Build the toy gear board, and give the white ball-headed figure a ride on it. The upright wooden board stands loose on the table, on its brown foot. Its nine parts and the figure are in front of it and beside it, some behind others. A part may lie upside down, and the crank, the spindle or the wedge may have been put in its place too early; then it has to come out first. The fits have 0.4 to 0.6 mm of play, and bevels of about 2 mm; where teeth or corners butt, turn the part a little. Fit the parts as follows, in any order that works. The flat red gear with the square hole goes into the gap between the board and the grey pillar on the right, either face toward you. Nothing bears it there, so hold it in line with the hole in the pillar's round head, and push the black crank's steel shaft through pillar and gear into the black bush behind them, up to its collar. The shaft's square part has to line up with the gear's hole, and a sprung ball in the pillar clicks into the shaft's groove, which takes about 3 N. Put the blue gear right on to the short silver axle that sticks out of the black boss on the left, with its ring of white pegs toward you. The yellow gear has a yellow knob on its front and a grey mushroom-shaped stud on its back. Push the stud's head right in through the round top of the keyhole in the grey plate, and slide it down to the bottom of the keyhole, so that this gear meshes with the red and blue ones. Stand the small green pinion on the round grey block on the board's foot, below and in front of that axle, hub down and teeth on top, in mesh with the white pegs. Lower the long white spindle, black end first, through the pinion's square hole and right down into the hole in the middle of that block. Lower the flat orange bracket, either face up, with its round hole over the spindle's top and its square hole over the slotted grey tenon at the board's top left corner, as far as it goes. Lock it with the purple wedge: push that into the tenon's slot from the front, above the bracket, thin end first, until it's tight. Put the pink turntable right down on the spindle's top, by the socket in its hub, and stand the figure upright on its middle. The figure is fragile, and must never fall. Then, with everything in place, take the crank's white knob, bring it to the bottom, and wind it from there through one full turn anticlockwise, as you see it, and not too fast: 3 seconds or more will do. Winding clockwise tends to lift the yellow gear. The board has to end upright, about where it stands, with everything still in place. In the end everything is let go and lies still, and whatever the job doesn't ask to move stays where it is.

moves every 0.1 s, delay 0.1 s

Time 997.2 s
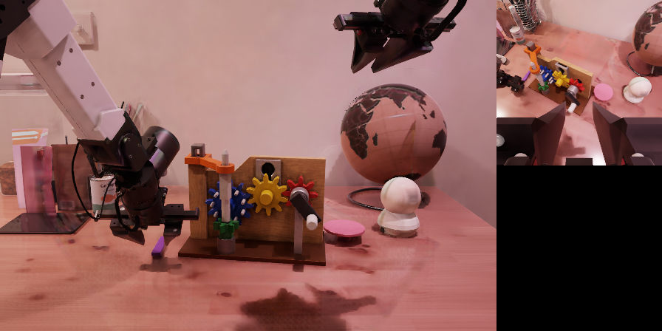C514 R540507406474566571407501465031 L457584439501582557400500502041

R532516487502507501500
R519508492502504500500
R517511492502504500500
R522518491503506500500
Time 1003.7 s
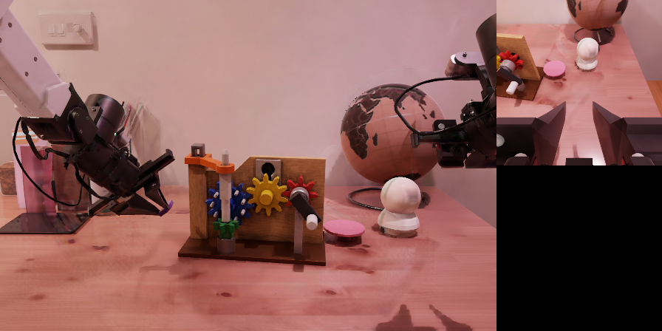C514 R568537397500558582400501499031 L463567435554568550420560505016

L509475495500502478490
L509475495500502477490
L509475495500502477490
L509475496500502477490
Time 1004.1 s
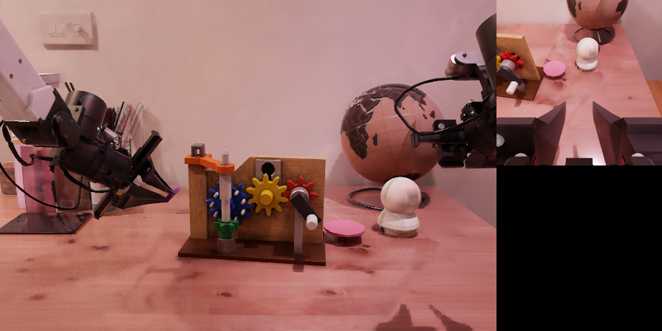C514 R568537397500558582400501499031 L466560433571552548439579503016

L509475497500502478490
L509476498500502478490
L508477499500502477490
L507478501500501477490
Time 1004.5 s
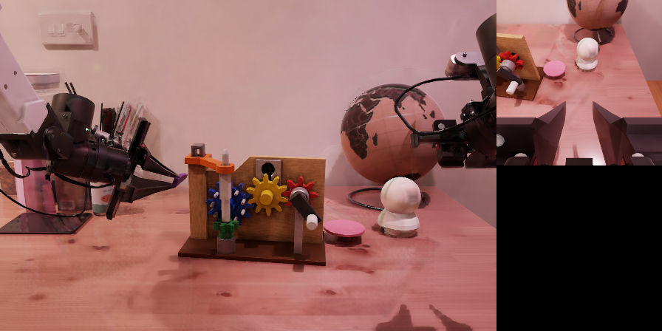C514 R568537397500558582400501499031 L470553432583532546463593501016

L506478502501502477490
L505482504501502482490
L503485505501501486490
L502488505501501488490
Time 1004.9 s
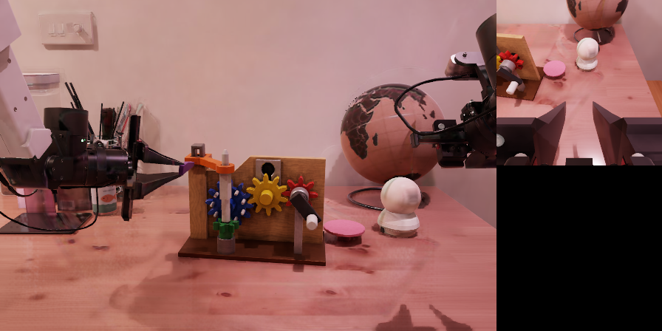C514 R568537397500558582400501499031 L472548434589512545487599499017

L502490506502501488490
L502491503502501492490
L501492500503501496490
L500493499
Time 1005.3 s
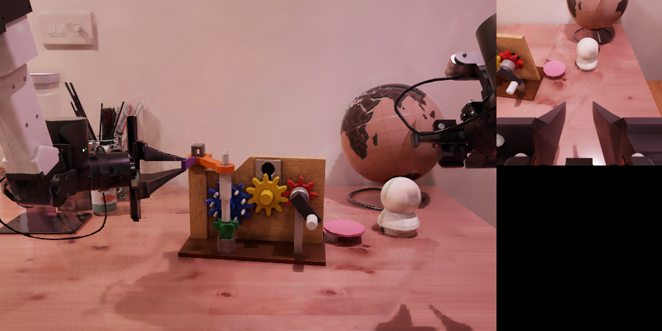C514 R568537397500558582400501499031 L473546436589502545499600498017

L500496499
L500496499
L500496499
L499497500
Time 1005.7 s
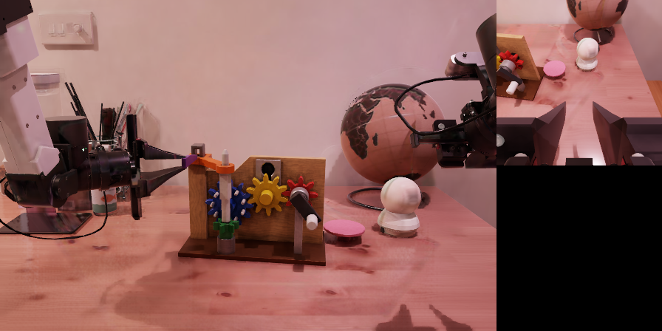C514 R568537397500558582400501499031 L473546435590500545500600499017

L499498500
hold
hold
hold
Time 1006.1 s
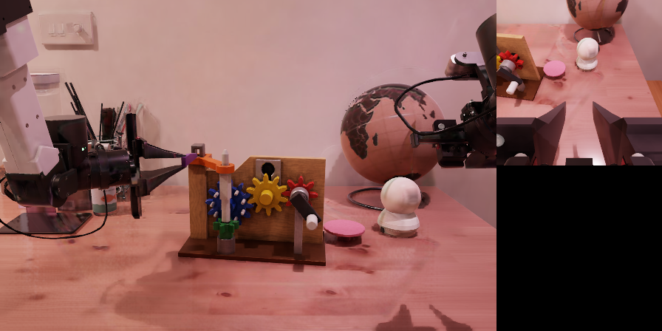C514 R568537397500558582400501499031 L473545435590500544500600500017

hold
L501498502500499500490
L502496505500498500490
L500499507
L498504507
L499503506
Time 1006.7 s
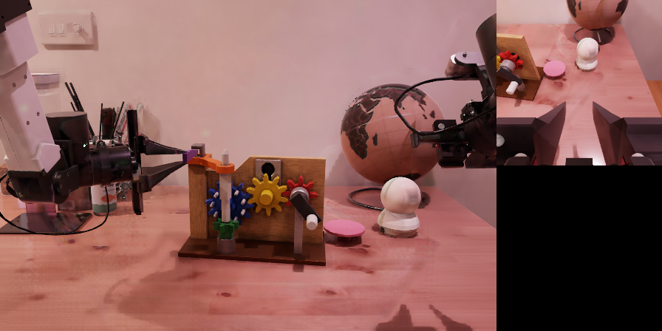C514 R568537397500558582400501499031 L474544436590499545500600501017

L500498506
L499500506
L498505505
L498506504
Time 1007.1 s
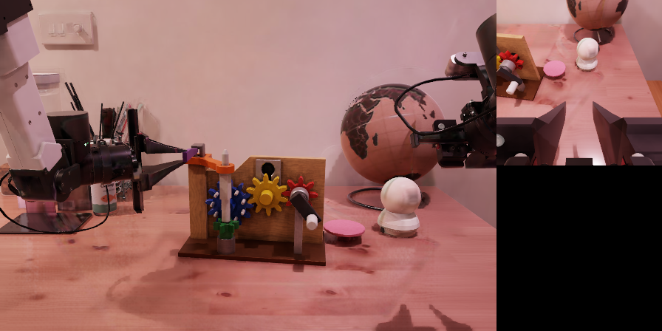C514 R568537397500558582400501499031 L473544438589499545500600501017

L499501504
L501497505
L500500506
L498504506
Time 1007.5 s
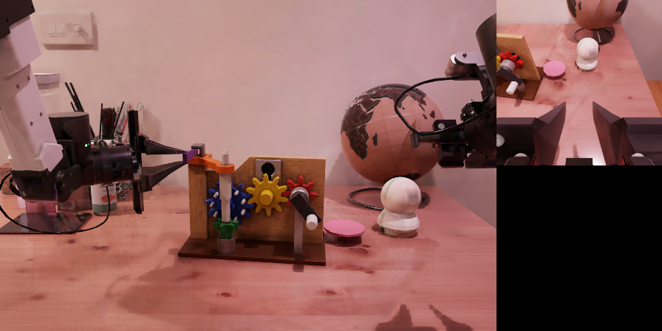C514 R568537397500558582400501499031 L473544439590499544500600501017

L498503506
L500501506
L500500505
L498502504
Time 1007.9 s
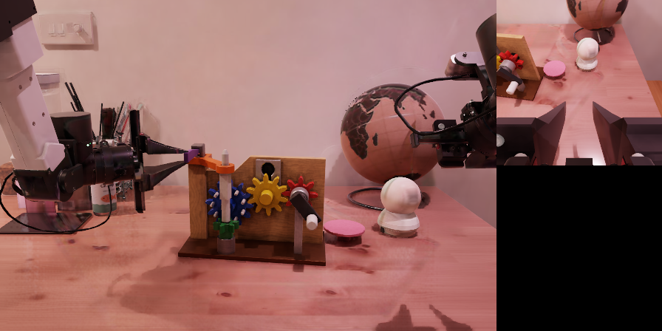C514 R568537397500558582400501499031 L474544440590499544500600501017

L498502504
L498501504
L498501503
L499501503
L499501503
L498501503
L499501502
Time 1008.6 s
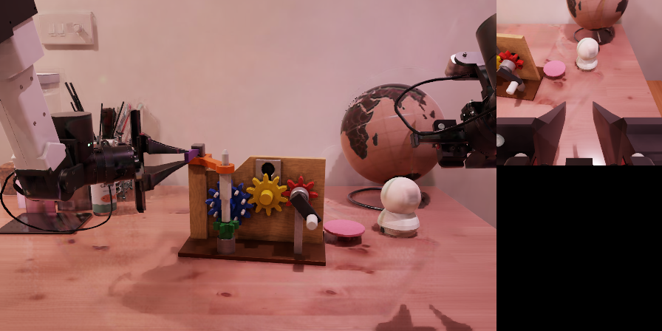C514 R568537397500558582400501499031 L474544441590500544500600501017

hold
hold
hold
hold
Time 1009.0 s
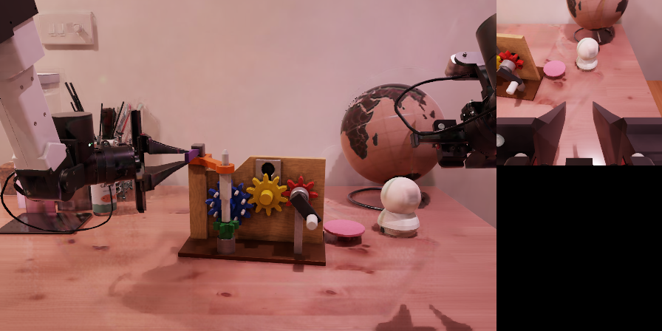C514 R568537397500558582400501499031 L474545441590500545500600501017

L500501502
L500502505500498500490
L501502506
L501501506
L500499506
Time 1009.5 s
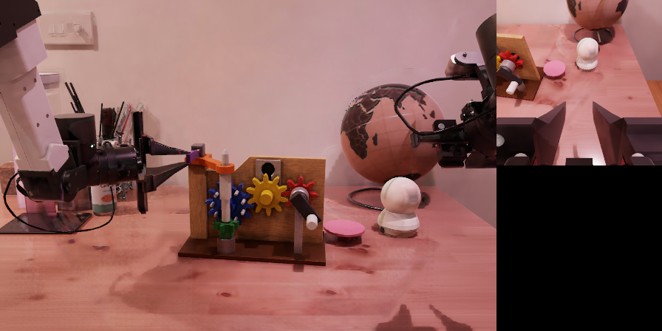C514 R568537397500558582400501499031 L474545442589500546500600500017

L499499506
L500499505
L501499505
L500500505
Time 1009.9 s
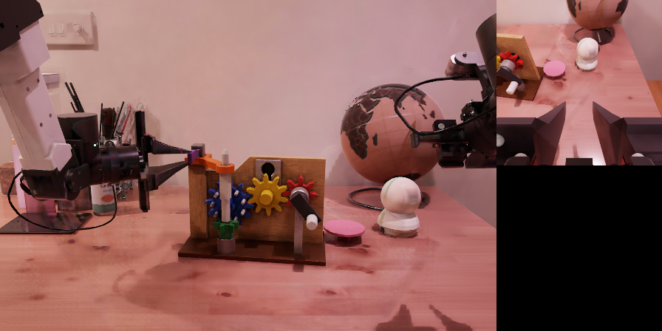C514 R568537397500558582400501499031 L475545444589500546500600500017

L499500505
L500500505
L501500505
L500499505
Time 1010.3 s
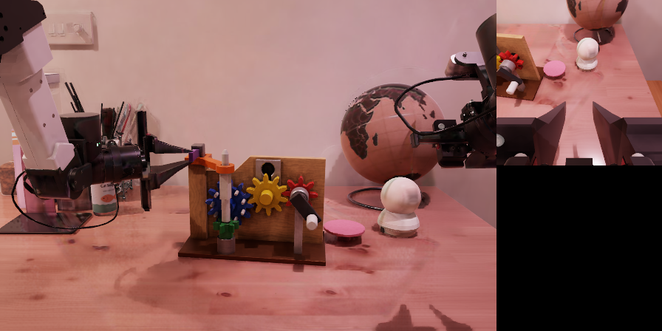C514 R568537397500558582400501499031 L475546446589500546500600500017

L500499505
L500499504
L499499504
L499499504
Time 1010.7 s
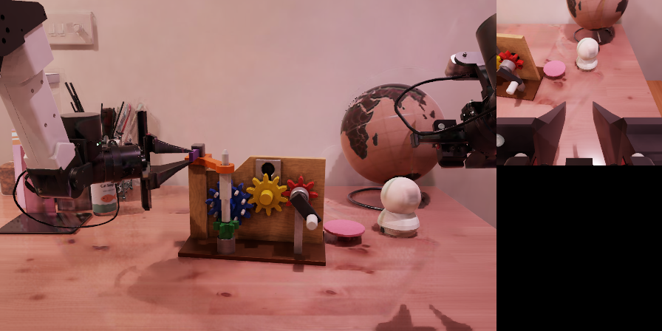C514 R568537397500558582400501499031 L475546447589500545500600500017

L499499504
L499499504
L499499504
L499499504
L499499504
L499499504
L498499504
L498499504
L499499504
L499499504
L499499503500499500490
L499500501
L499500501500500500514
L500500501500500500514
L500500500500500500512
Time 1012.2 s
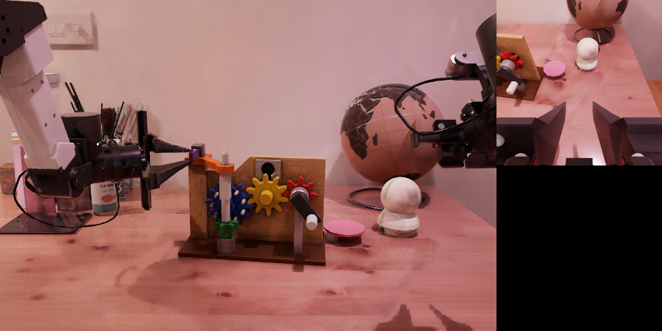C514 R568537397500558582400501499031 L474545448588500547500600500023

L504501493500504500500
L505501491500505500500
L505501490500506500500
L505501491500505500500
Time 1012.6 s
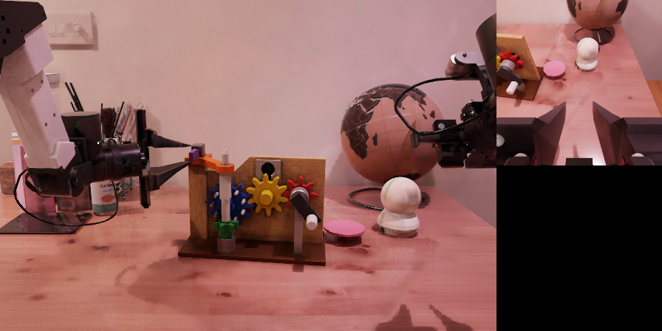C514 R568537397500558582400501499031 L474545449587500549500600501030

L503501494500503500500
L502500497
hold
hold
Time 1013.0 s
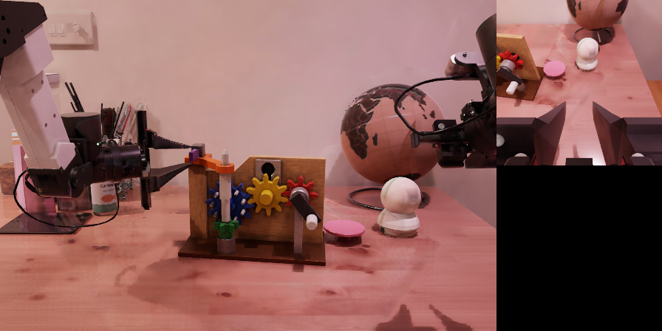C514 R568537397500558582400501499031 L475546448589500546500600500030

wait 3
R496508512500500500512 L490500494
R491515524500500500512 L480500489
R491514525500500500507 L480499490
R491512526502497501513 L484499491501499504500
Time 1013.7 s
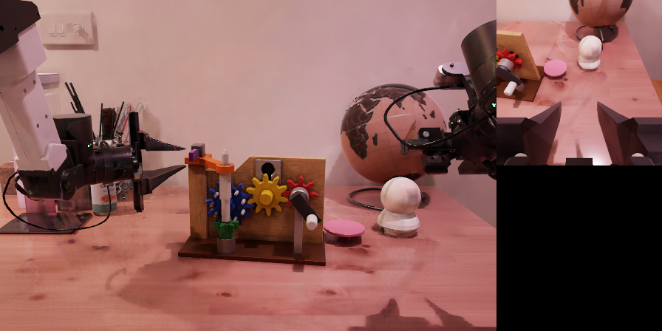C514 R566541402500559581400501499042 L470546445589500546500600500030

R490514530503494501512 L487499490502499509500
R487518533502491501507 L485501490503498511500
R486517534503489501512 L485503489502497513500
R486516534504487501511 L485503487502496514500
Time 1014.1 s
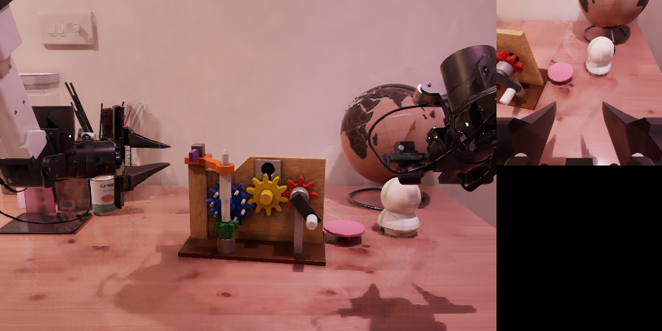C514 R563548412494558581400500492057 L465544441588507547490599503030

R486516533505486500506 L485502487503496514500
R485516533505485500511 L484504487503495514500
R485517532504485500510 L485504487502495515500
R485516533504485501506 L485503487502496515500
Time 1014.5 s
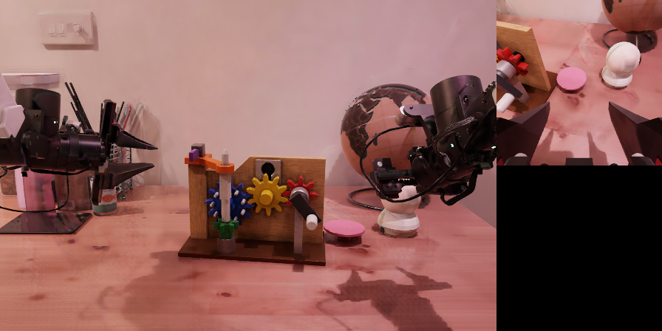C514 R558555425480556580403500476072 L460544436584519552474596507030

R486515533505485501511 L484503486502496515500
R486517532505486501511 L484504485502496515500
R486517531504486500506 L485503485503495515500
R486518530504489500500 L485502486503495515500
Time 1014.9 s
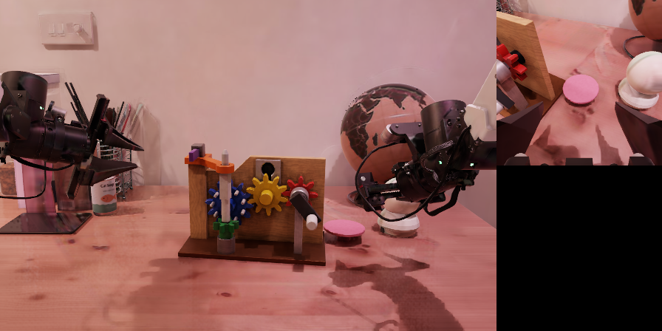C514 R554563437466553578408500460085 L454543430577531556457590510030

R486520530503492500500 L484502486502496515500
R487521529502493500500 L484502485502496514500
R487523527501495500500 L485502484502496514500
R487526525501497501500 L485501485502496515500
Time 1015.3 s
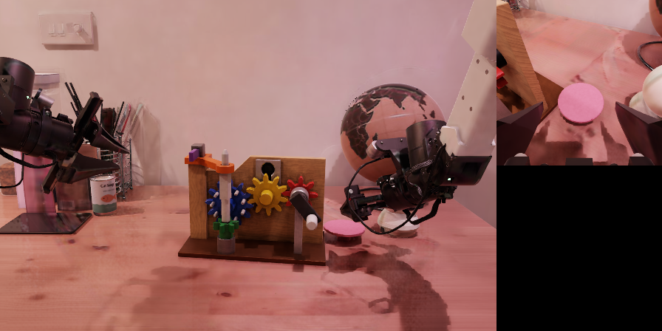C514 R550571449460551576412501452085 L449542424569540561442581511030

R488529524 L484501485502495515500
R493518514 L482500482503495517500
R498507505 L480499479503494520500
R500502501 L479500477503494521500
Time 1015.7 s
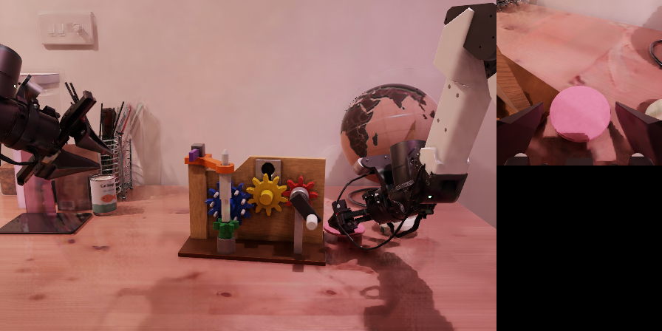C514 R547578456458550575413501450085 L444541418557549566428568512030

R500503500 L479501476503494522500
R500504499 L480501477503494522500
R500505498 L480500478503494522500
R500503499 L481499479503494521500
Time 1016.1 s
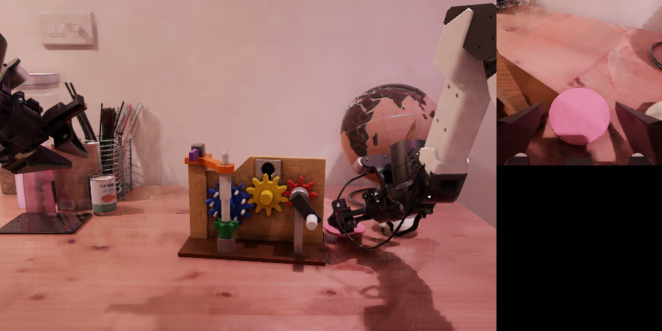C514 R547578457458550576413501450085 L437539410538557573412546511030

R500502499 L483499481503495519500
R500502499 L487500486502496514500
L489500488501496512500
L490500490501496511500
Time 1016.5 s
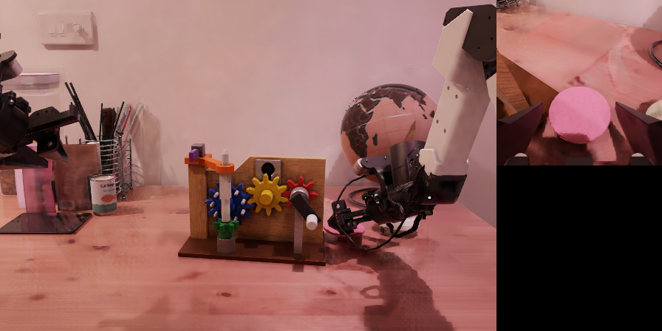C514 R547579457458550575413501450085 L432538404523559577404526508030

L490499491501496511500
L491499492501496510500
L493499494501497507500
L492499494502497508500
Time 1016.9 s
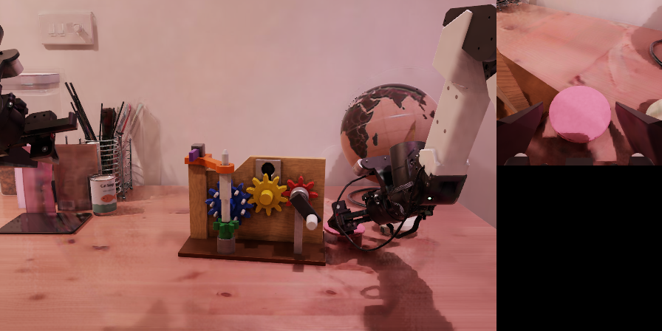C514 R547579456458550575413501450085 L430538401514560579401515506030

L492499493502496511500
L492499493503495514500
L492499495502496510500
L493499498501497505500
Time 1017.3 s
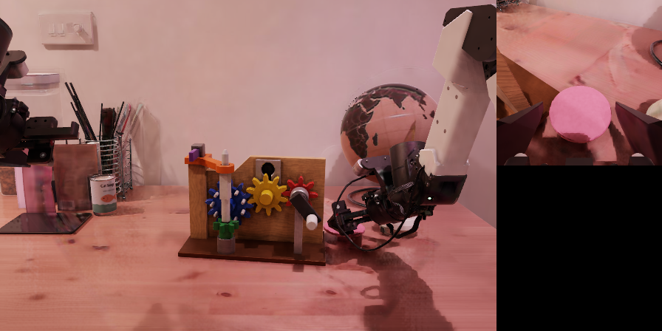C514 R547579456458550575413501450085 L428537399505558581400502504030

L496499499
L497499499
L497499499
L497499499
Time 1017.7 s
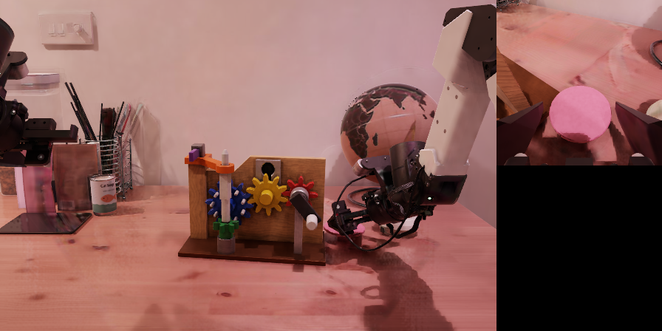C514 R547579456458550575413501450085 L428537399502558582400500503030

L498499499
hold
hold
hold
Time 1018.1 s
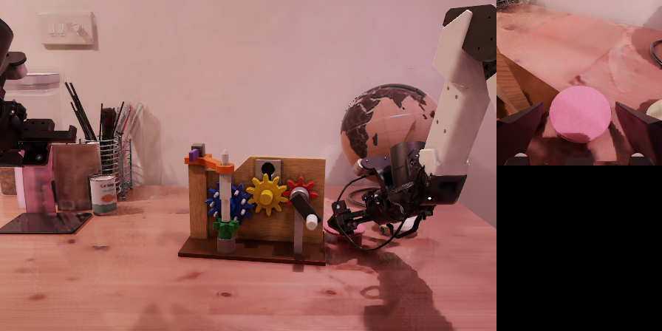C514 R547579456458550575413501450085 L427537399501558582400499502030

hold
R498504502
R498507503
R498508504
R498505504
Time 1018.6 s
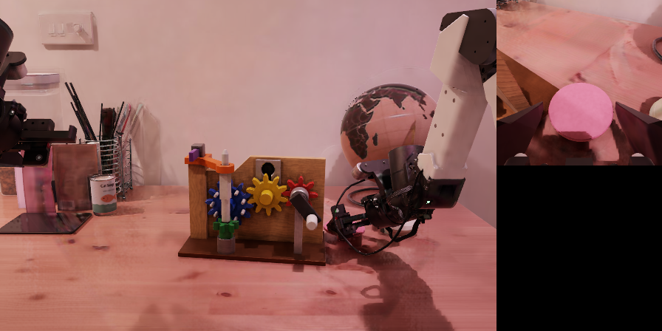C514 R546581457457551575413501450085 L427537398501558582400499502030

R498505504
R499505504
R499506504
R500503504
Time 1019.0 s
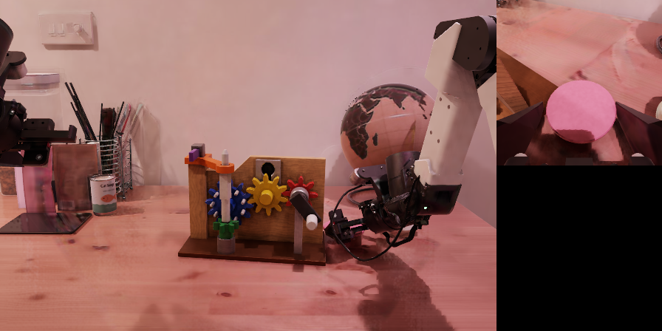C514 R545584458457551575413500450085 L427537398501558582400499502030

R501501503
R501499502
R501499501500501499460
R501500501500501499460
